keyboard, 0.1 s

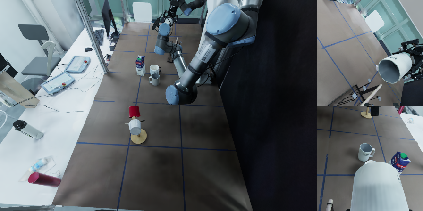R 98 629 1417, -32 74 -60, -95 -26 19, 78. L 63 592 1175, 7 50 86, 56 -73 38, 36. Camera 1020, 1 82 57, 100 -1 0

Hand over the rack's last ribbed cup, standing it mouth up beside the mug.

R> a2 r9 s10 k3 j3 x40 L> d3 r13 w8 i2 q1 l1 x1
